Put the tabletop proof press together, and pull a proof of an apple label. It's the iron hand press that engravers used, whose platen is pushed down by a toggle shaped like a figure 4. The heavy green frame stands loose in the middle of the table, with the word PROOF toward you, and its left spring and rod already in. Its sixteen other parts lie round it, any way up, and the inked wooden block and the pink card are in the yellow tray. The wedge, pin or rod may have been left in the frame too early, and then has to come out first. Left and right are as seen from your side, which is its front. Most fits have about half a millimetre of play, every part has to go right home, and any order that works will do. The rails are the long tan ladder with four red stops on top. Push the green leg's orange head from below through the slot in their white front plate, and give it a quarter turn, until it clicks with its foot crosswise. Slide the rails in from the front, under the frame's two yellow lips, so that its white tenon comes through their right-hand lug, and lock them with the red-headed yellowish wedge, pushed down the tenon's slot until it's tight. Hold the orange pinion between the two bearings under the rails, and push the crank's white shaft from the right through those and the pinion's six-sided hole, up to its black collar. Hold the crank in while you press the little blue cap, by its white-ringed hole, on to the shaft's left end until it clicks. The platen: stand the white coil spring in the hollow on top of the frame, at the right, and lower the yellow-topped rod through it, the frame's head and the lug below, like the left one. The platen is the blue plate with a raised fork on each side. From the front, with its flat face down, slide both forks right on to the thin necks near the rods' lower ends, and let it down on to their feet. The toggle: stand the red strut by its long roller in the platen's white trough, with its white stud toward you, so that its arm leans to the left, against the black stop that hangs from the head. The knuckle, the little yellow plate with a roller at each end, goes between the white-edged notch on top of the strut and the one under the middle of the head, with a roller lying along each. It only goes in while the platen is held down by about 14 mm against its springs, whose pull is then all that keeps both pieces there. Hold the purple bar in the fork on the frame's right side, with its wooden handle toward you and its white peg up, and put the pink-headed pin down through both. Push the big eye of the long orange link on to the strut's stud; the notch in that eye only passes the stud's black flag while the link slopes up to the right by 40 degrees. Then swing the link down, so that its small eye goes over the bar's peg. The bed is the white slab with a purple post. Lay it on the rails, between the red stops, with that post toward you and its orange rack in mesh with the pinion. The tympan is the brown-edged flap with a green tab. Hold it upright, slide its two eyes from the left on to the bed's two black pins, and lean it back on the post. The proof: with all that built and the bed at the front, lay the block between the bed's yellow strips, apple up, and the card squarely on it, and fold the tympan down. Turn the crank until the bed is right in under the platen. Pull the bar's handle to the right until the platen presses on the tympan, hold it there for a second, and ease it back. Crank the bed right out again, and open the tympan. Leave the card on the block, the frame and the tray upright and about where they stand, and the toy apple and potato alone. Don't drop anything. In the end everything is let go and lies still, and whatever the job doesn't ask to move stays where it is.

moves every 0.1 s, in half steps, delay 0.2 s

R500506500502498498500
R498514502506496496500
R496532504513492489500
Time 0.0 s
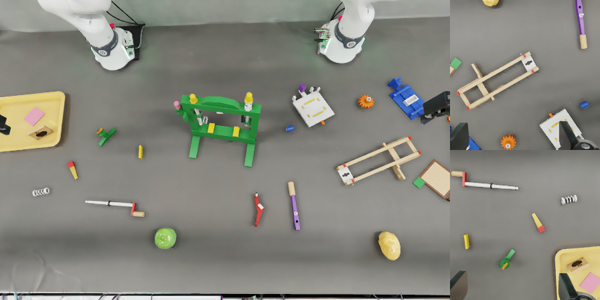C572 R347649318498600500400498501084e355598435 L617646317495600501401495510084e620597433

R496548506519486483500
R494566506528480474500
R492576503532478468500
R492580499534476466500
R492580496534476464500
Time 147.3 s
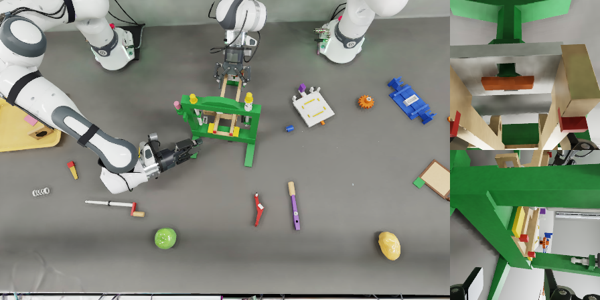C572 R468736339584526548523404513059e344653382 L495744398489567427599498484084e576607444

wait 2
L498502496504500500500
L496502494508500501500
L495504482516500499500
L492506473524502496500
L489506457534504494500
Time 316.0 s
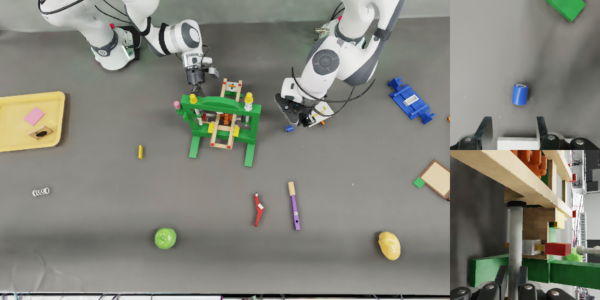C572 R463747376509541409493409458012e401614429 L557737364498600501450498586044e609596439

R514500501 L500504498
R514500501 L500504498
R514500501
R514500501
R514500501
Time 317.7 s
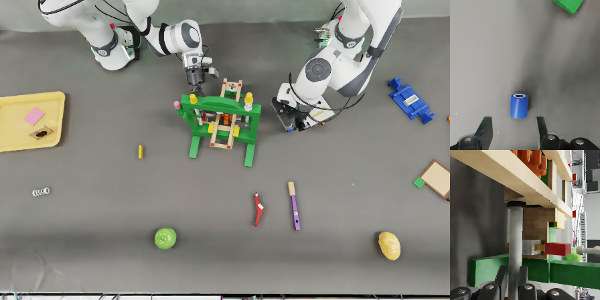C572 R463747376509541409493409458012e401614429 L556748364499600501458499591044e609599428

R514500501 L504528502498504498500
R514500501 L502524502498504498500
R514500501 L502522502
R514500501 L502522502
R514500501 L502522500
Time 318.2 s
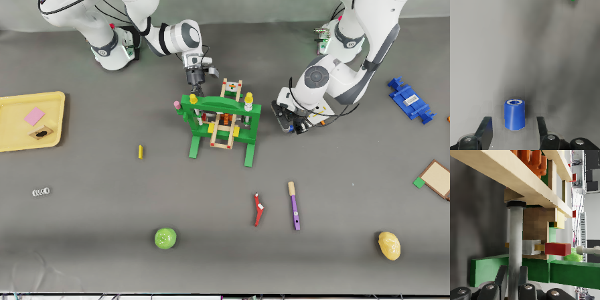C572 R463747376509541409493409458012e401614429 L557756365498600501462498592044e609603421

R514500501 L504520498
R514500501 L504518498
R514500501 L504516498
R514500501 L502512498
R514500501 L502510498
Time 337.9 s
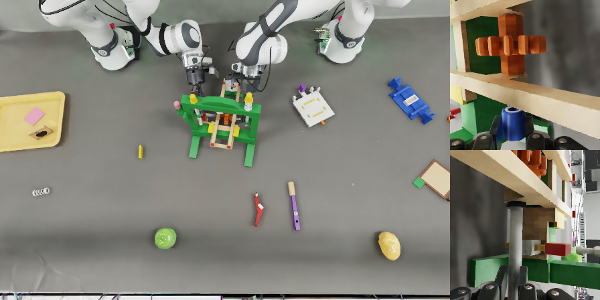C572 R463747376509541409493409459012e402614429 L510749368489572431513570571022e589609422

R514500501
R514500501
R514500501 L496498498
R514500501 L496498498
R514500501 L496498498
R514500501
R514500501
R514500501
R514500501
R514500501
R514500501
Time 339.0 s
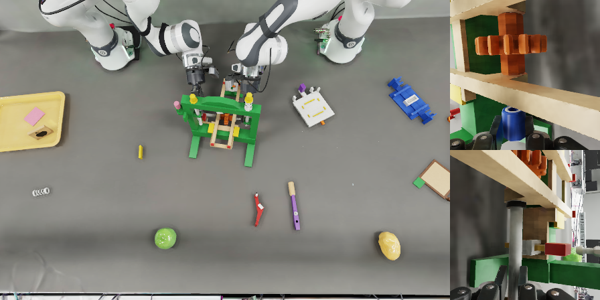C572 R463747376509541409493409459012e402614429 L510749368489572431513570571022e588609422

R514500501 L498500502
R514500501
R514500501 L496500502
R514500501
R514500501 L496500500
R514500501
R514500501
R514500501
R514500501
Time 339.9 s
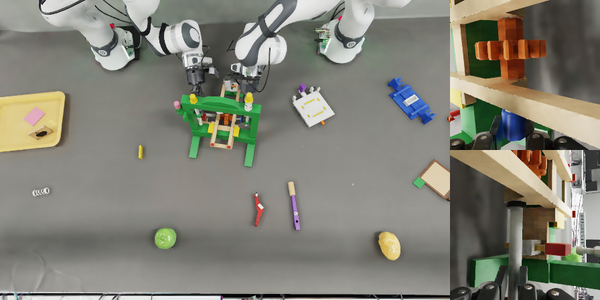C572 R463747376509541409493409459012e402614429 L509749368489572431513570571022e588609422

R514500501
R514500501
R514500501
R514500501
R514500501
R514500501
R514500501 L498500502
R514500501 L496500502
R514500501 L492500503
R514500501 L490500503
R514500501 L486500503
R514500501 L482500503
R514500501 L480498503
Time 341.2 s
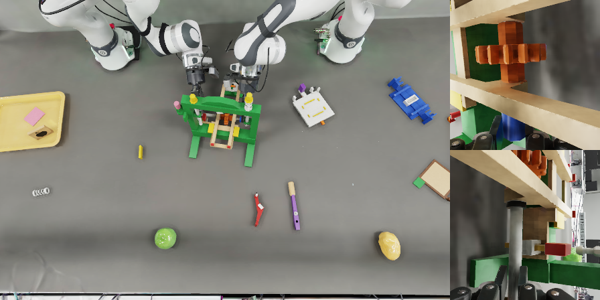C572 R463747376509541409493409459012e402614429 L508749368489571431513570570022e588609421

R514500501 L482500503
R514500501 L486500501
R514500501 L484498503
R514500501 L484498503
R514500501 L484500503
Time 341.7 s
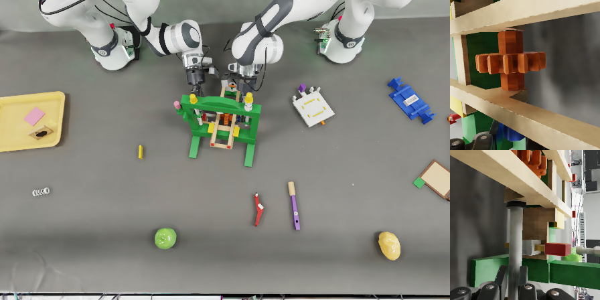C572 R463747376509541409493409459012e402614429 L507749369489571430513570570022e586610421

R514500501 L484500503
R514500501 L500500500500500500490
R514500501
R514500501
R514500501
R516498501 L498500500
R518498499
R520498499 L494500502
R522498499 L490500501
R524498500 L484500503
R526498498 L478500505
R526498498 L472500504
R526498498 L468500506
R526498498 L463500508
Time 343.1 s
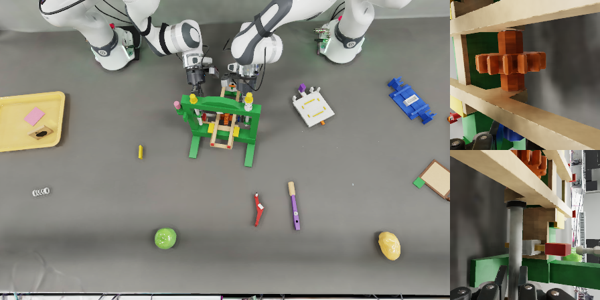C572 R463747376509541409493409458012e402614429 L507749369490570430513571569022e586610421

R526498498 L466500506
R526498498 L466500506
R526498498 L466500506
R526498498 L466500506
R526498498 L466500506
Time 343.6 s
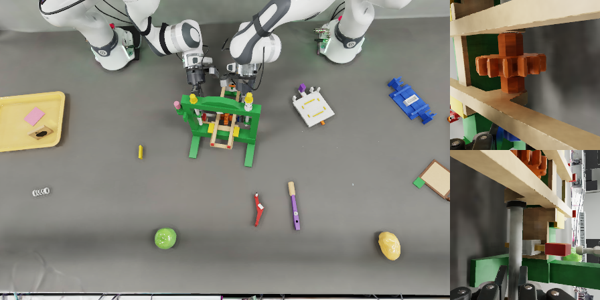C572 R463747376509541409493409458012e402614429 L506749369491570429512572569022e585611421

R526498498 L466500506
R526498498 L466500506
R526498498 L466500506
R526498498 L466500506
R526498498 L466500506
R524498498 L466500506
R526498498 L466500506
R526498498 L466500506
R526498498 L466500506
R524498498 L466500506
R524498498 L466500506
R524498498 L466500506
R524498498 L466500506
R524498498 L466500506
R526498498 L466500506
R524498498 L466500506
R524498498 L466500506
R524498498 L466500506
R524498498 L466500506
R524498498 L466500506
R524498498 L466500506
R524498498 L466500506
R524498498 L466500506
R524498498 L466500506
R524498498 L466500506
R524498498 L466500506
R524498498 L466500506
R524498498 L466500506
R524498498 L466500506
R524498498 L466500506
R524498498 L466500506
R524498498 L466500506
R524498498 L466500506
R524498498 L466500506
R524498498 L466500506
R524498498498498498490 L467500508506502502490
R524498498 L467500508508502501490
R524498498494498498490 L467500508516504501490
R524498498490496499490 L467500508522504499490
R524498498486496499490 L467500508530506498490
R524498498484496499490 L469500508536506498490
R524500498484496499490 L469502508540506501490
R524500498484496497490 L469502508542506503490
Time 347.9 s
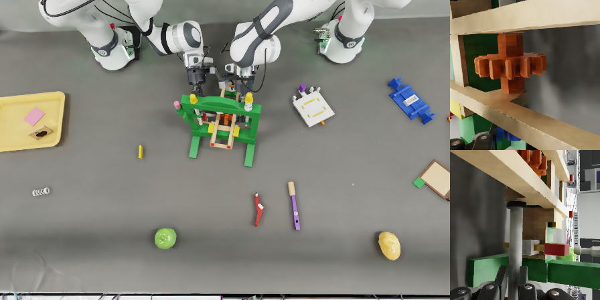C572 R463747376508537407494407463012e404616429 L506749369494575434513566574022e586611421

R524500498488496497490 L469502508542506503490
R524500498492496496490 L469502508540506503490
R524500498496496496490 L469502510540506503490
R524500498498496496490 L469502510540506503490
R524500498500496494490 L469502510536506504490
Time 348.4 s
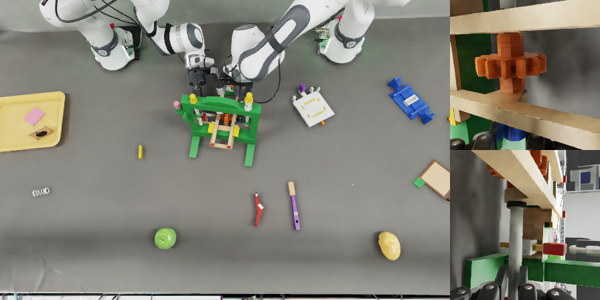C572 R463747376507529404496404471012e408619430 L506749369498587452515548586022e590610418

R524500498500496494490 L469502510534504506490
R524500498500496494490 L469502510528504508490
R524500498500496494490 L469502510522504507490
R524500498500496494490 L469502510515504509490
R524500498500496494490 L469502510511504509490
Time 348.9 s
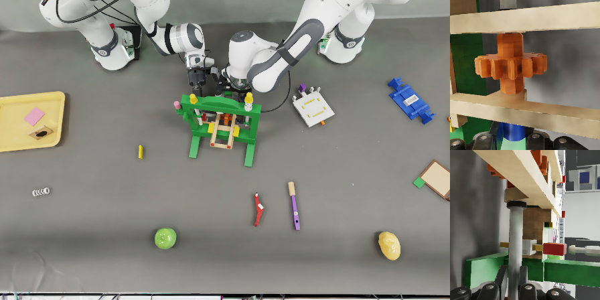C572 R463747376507528404496404471012e408620430 L506749369500595467516532593022e593612414

R524500498500496494490 L469502510509504509490
R524500498500496494490 L469502510509504509490
R524500498500496494490 L469502510509504509490
R524500498500496494490 L469502510509504509490
R524500498500496494490 L469502510509504509490
R524500498500496494490 L469502510509504509490
R526500498500496494490 L467502510509504509490
R528498498500496494490 L467502510509504509490
R530498496500496494490 L463502510509504509490
R532498496500496494490 L459502511509504509490
R532496496500496494490 L455502511509504509490
R534496496500496494490 L449502513507504508490
R534496496500496494490 L445502513507504508490
R534496496500496494490 L443502514507504508490
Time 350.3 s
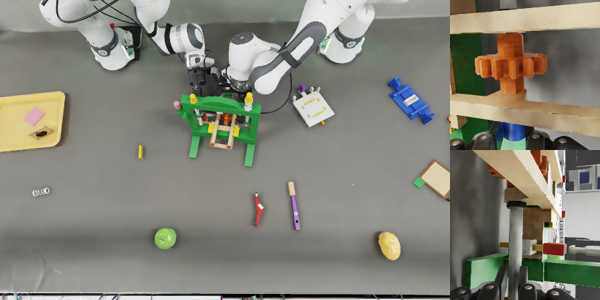C572 R463747376507528404496404471012e408620430 L506749369501595469516530594022e594612413

R534496496500494494490 L441502514509504511490
R534496496500494494490 L439502514509504511490
R534496496500494494490 L439502514509504511490
R534496496500494494490 L439502514509504511490
R534496496500494494490 L439502514509506513490
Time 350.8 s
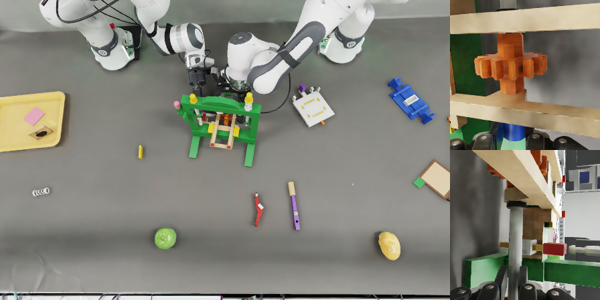C572 R463747376507528404496404471012e409620429 L506749369502595469516530594022e594612413

R534496496500494494490 L439502514509506513490
R534496496500494494490 L439502514509506513490
R534496496500494494490 L439502514509506513490
R534496496500494494490 L439502514509506513490
R534496496500494494490 L439502514509506513490
R536496496500494494490 L439502514509506513490
R536494496500494494490 L437502514509506513490
R540494495500494494490 L435502514509506513490
R542492495500494494490 L433502516509506513490
R544492495500494494490 L429502516509506513490
R546492495500494494490 L427502515509506513490
R547492493500494494490 L427502515509506515490
R546492495500494494490 L425502517509506515490
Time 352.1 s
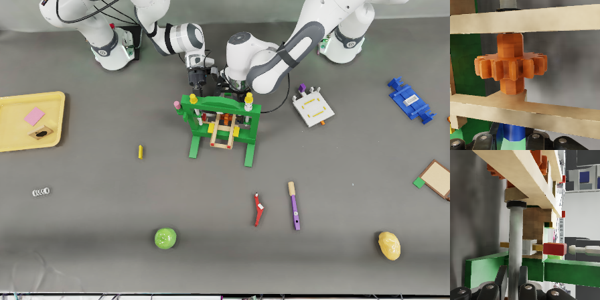C572 R463747376507528404496404471012e409620429 L506749369503595469516530594022e593612413

R546492495500494494490 L425502517509506515490
R546492495500494494490 L425502517509506515490
R546492495500494494490 L425502517509506515490
R546492495500494494490 L425502517509506517490
R546492495500494494490 L425502517509506517490
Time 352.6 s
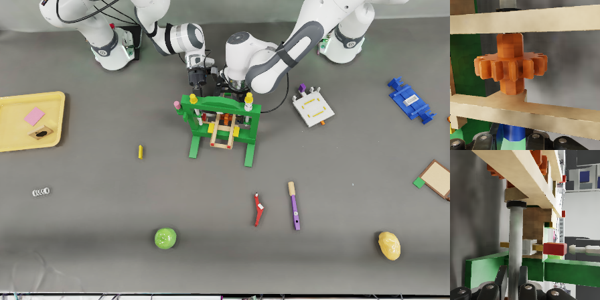C572 R463747376506529404496404471012e409620429 L506749369504595469516530594022e593612413

R546492495500494494490 L425502517509506517490
R546492495500494496490 L425502517509506517490
R546492495500494496490 L425502517509506517490
R547490493500494496490 L423502517509506517490
R549490493500494496490 L423502517509506517490
R551490493500494496490 L421502517509506517490
R553490493500492496490 L417502519509506517490
R555488491500492496490 L415502519509506517490
R557488492500492496490 L413502519509506517490
R559488492500492496490 L411502520511506517490
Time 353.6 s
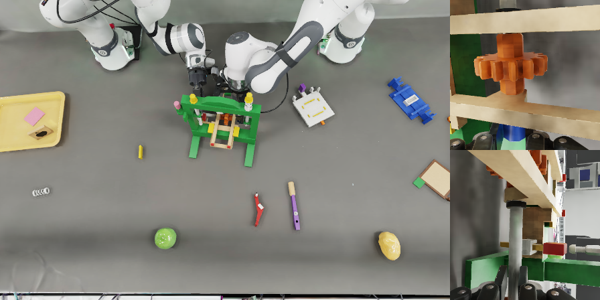C572 R463747376506529404495404471012e409620430 L506749369504595469516530594022e593613413

R559488492500492496490 L411502520511506519490
R559488492498492496490 L411502520511506519490
R559488492498492496490 L409502520511508519490
R559488492498492496490 L411502520511508519490
R559488492498492496490 L411502520511508519490
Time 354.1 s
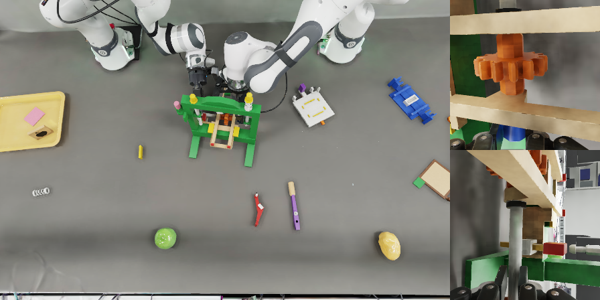C572 R463747376505529404495404471012e409620430 L506749369505595469516530594022e592613413

R559488492500492496490 L411502520511508519490
R559488492500490494490 L411502520511508519490
R559488492500490494490 L411502520511508519490
R559488492500490494490 L411502520511508519490
R557488492500492496490 L413502519511506519490
R557490492500492496490 L417502519509506517490
R551490493500492496490 L427502515509506515490
R549492493500494496490 L433500514507504512490
R547494493500494496490 L437500514507504512490
R542494495500494496490 L441500512507504510490
R540496495500494496490 L447500511505502508490
R536496494 L453500509505502508490
R536496496 L455500509505502508490
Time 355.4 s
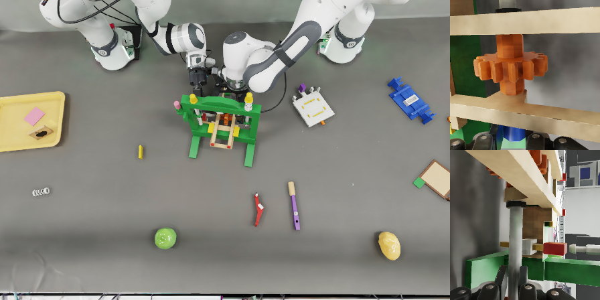C572 R463747376505529404495404471012e409620430 L506749369507595468516530594022e592613413

R534498496500496498490 L459500509505502508490
R532498496 L461500508506502506490
R532498496 L461500508506502506490
R532498496 L461500508506502506490
R532498496 L461500508505502508490
R532498496 L461500508505502508490
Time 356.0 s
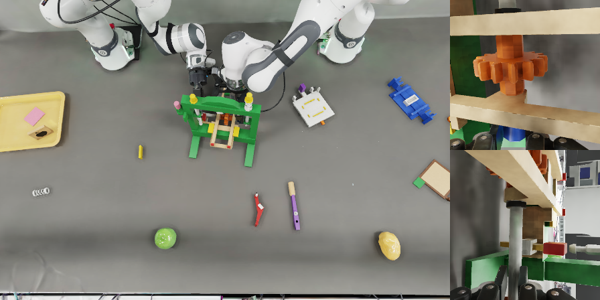C572 R463747376504529404495404471012e409620430 L507749369508594468516531594022e592613413

R532498496 L461500508505502508490
R532498496 L461500508505502508490
R532498496 L461500508505502508490
R532498496 L461500508505502508490
R532498496 L463500508506502506514
R532498496 L465500508504502504510
R532498496 L465500508504502504510
R532498496 L469500508
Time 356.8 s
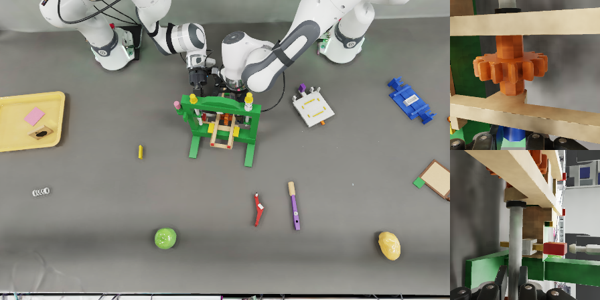C572 R463747376504529404495404471012e409620430 L506749369508594468516531594025e592613413

R532498496 L480500505
R532498496 L482500505506500504500
R532498496 L492500503506500504500
R532498496 L500500502506500504500
R532498496 L504500500504500504500
R532498496 L508500501504500504500
R532498496 L514498501504500504467
R532498496 L518498501504502504467
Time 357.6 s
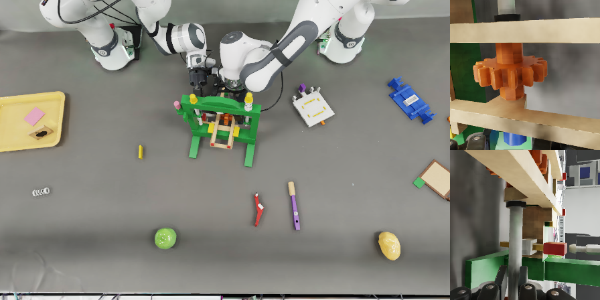C572 R463747376504529404495404471012e409620430 L506749370508594468517531594032e591614413

R532498496 L522496503504502504469
R532498496 L520496503504502504477
R532498496 L522494503504502504477
R532498496 L522494503504502502477
R532498496 L522494503
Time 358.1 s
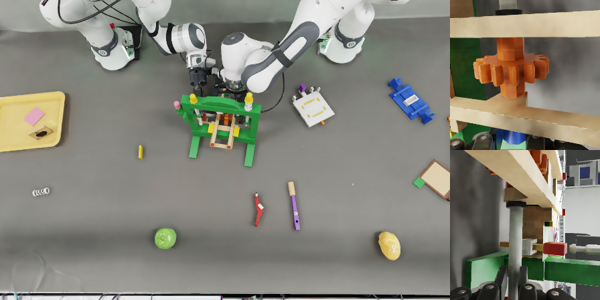C572 R463747376504529404495404471012e409620430 L506749369508594468516530594022e591614413

R532498496 L522494503
R532498496 L522494503
R532498496 L520494503
R532498496 L514496505
R532498496 L506496506
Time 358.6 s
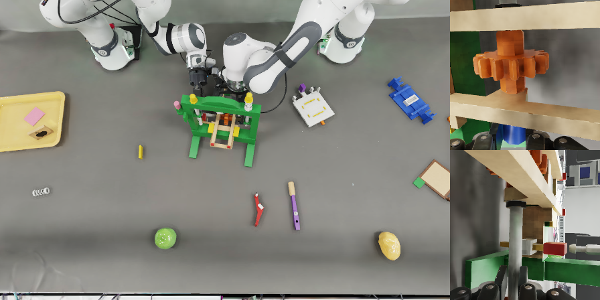C572 R463747376504529404495404471012e409620430 L508749369507595469516529594022e592613413

R532498496 L494492504
R532498496 L488490501
R532498496 L488492499
R532498496 L490496499
R532498496 L492498499
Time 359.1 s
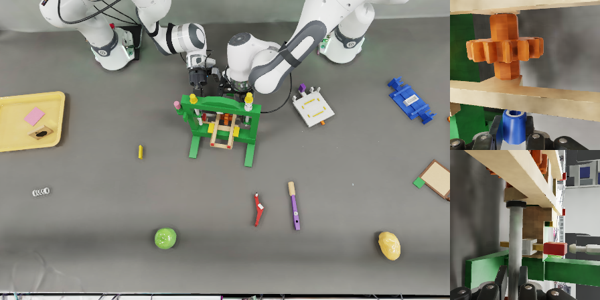C572 R463747376504529404495404471012e409620430 L510749370507595470517529594022e594612414

R532498496 L494500500
R532498496 L494502498
R532498496 L496502498
R532498496 L494502498500500502490
R532498496 L494500496
R532498496 L494500496502500506490
R532498496 L492500494501500510490
R532498496 L491500491501500514490
R532498496 L491500491503500516490
R532498496 L490500495501502514490
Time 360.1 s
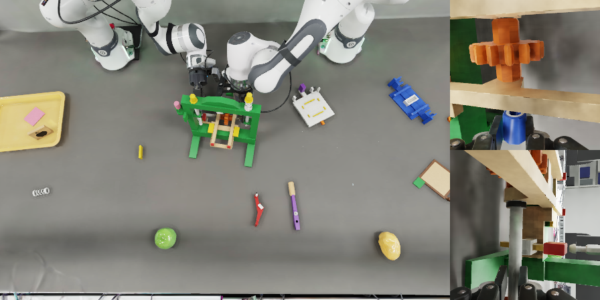C572 R463747376504529404495404471012e409620430 L509749370506595470517529594022e594611414

R532498496 L492498497501502512490
R532498496 L494498500499502508490
R532498496 L496496500500502506490
R532498496 L496496500498502506490
R532498496 L496496500
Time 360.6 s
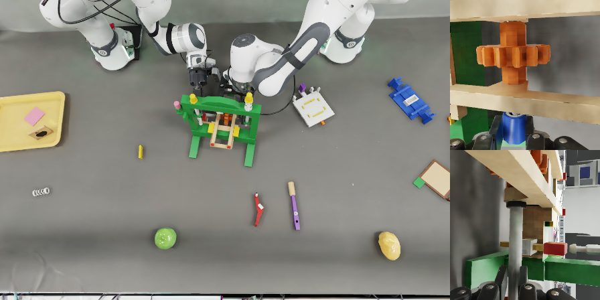C572 R463747376504529404495404471012e409620429 L508749369501596471515528595022e595611414

R532498496 L498496500
R532498496 L498496498
R532498496 L500494498
R532498496 L500494500
R532498496 L500494500
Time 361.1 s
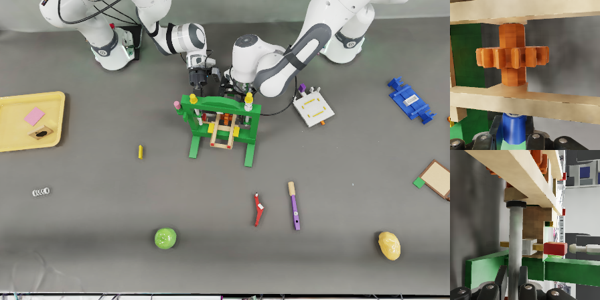C572 R463747376504529404495404471012e409620429 L508749369499596472516528595022e595611413

R532498496 L500494500
R532498496 L500496498
R532498496 L502496498
R532498496 L502496498
R532498496 L502496498
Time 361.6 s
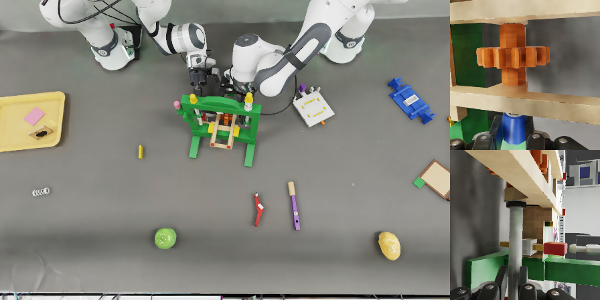C572 R463747376504529404495404471012e409620429 L508749369499596471515529595022e595611413

R532498496 L502494498
R532498496 L502494498
R532498496 L502494500
R532498496 L502494500
R532498496 L502494500
R532498496 L500494500
R532498496500494498490 L500494500
R532498496500494498490 L498496500
R532498496500494498490 L498496500
R532498496500494498490 L498496500
R532498496500494498490 L498496500
R532498496500494498490 L498496500
R532498496500494498490 L498496500
R532498496500494498490 L498496500
R532498496500494498490 L498496502
R532498496500494498490 L498494502
R532498496500494498490 L498494502
R532498496500494498490 L498494502
R532498496500494498490 L498494502
R532498496500494498490 L498496500
R532498496500494498490
R532498496500494498490
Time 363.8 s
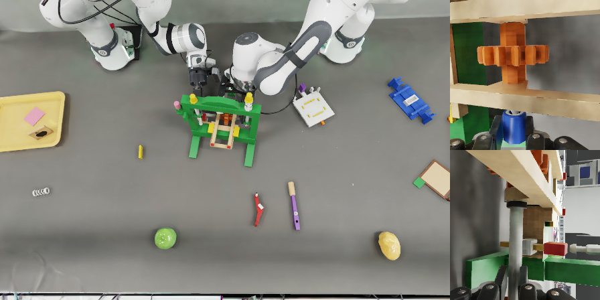C572 R463747376504529404495404471012e409620429 L508748369499595470515530594022e595611414

R532498496500494498490
R532498496500494498490 L502504496
R532498496500494498490 L502504496
R532498496500494498490 L502504496
R532498496500494498490 L502504496
R532498496500494498490 L502504496
R532498496500494498490 L504504496
R532498496500494498490 L504504496
R532498496500494498490 L504504496
R532498496500494498490 L504504496
R532498496500494498490 L502504496
R532498496500494498490 L502506496
R532498496500494498490 L502506496
R532498496500494498490 L502506496
R532498496500494498490 L502506496
R532498496500494498490 L502506496
R532498496500494498490 L502506498
R532498496500494498490 L500506500
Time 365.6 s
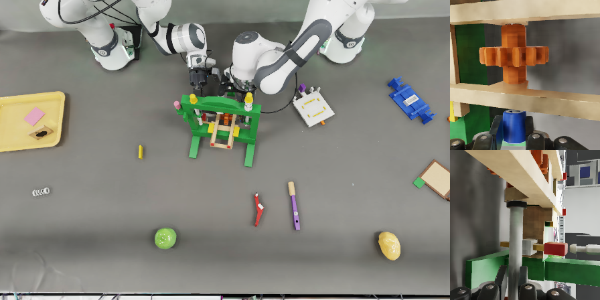C572 R463747376504529404495404471012e409620429 L508748369499595470514530594022e596610415

R532498496500494498490 L498506502
R532498496500494498490 L498506502
R532498496500494498490 L498506502
R532498496500494498490 L498506502
R532498496500494498490 L494506502
R532498496500494498490 L490506503
R532498496500494498490 L486508503
R532498496500494498490 L482508505
R532498496500494498490 L478508507
R532498496500494498490 L474508506
R532498496500494498490 L474508506
R532498496500494498490 L472508506
R532498496500494498490 L472510506
R532498496500494498490 L470510506
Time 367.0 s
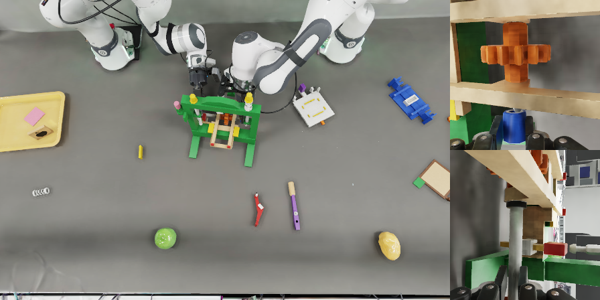C572 R463747376504529404495404471012e409620429 L509748369500595470515530594022e595610415

R532498496500494498490 L468510506
R532498496500494498490 L468510506
R532498496500494498490 L466510506
R532498496500494498490 L466510506
R532498496500494498490 L464508506
R532498496500494498490 L462508506
R532498496500494498490 L462508506
R532498496500494498490 L461506508
R532498496500494498490 L459506507504500504490
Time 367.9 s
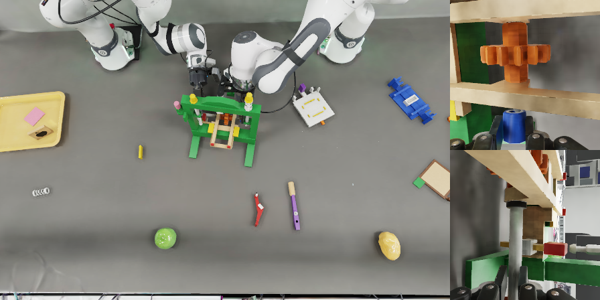C572 R463747376504529404495404471012e409620429 L508748369501595469515530594022e595610415

R532498496500494498490 L459506509504500504490
R532498496500494498490 L457508509504500504490
R532498496500494498490 L457508511504500504490
R532498496500494498490 L457508511506500506490
R532498496500494498490 L455510511506500506490
R532498496500494498490 L455510511506500506490
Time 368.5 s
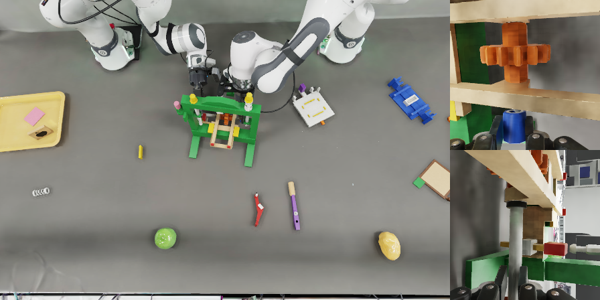C572 R463747376504529404495404471012e409620429 L508747369501595469516531594022e595610415

R532498496500494498490 L455512509506500506490
R532498496500494498490 L455512509506500506490
R532498496500494498490 L455512509506502506490
R532498496500494498490 L453510507506502506490
R532498496500494498490 L453510507506502506490
R532498496500494498490 L453510507504502506490
R532498496500494498490 L453510507504500506490
R532498496500494498490 L453510507504500506490
R532498496500494498490 L455508507506500506490
R532498496500494498490 L455508509506500506490
R532498496500494498490 L455510509506500506490
R532498496500494498490 L455510509504502506490
R532498496500494498490 L455510509504502506490
R532498496500494498490 L455510509504502506490
R532498496500494498490 L455510509504502506490
R532498496500494498490 L455510509504502506490
R532498496500494498490 L455510509504502506490
R532498496500494498490 L455510509504502506490
R532498496500494498490 L500500500500500500490
R532498496500494498490
R532498496500494498490
R532498496500494498490
R532498496500494498490
R532498496500494498490 L502500500
R532498496500494498490 L504502500
R532498496500494498490 L506502500
R532498496500494498490 L508504501
R532498496500494498490 L510506501
R532498496500494498490 L510506503
R532498496500494498490 L510508503
R532498496500494498490 L508510506
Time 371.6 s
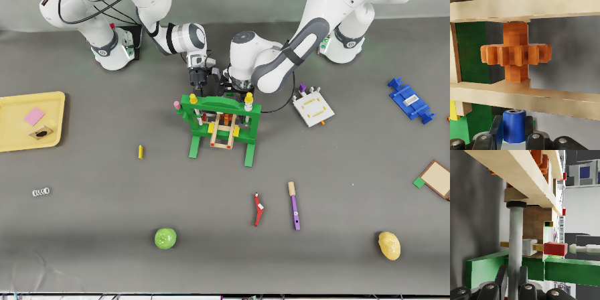C572 R463747376504529404495404471012e409620430 L509747368502595469515531594022e594610415

R532498496500494498490 L507514512
R532498496500494498490 L507516516
R532498496500494498490 L507516516
R532498496500494498490 L507516516
R532498496500494498490 L507514514
R532498496500494498490 L503512510
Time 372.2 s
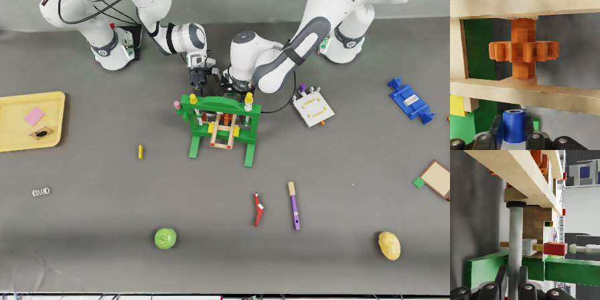C572 R463747376504529404495404471012e409620430 L509747367502595468515531594022e595610416

R532498496500494498490 L502506504
R532498496500494498490
R532498496500494498490
R532498496500494498490
R532498496500494498490
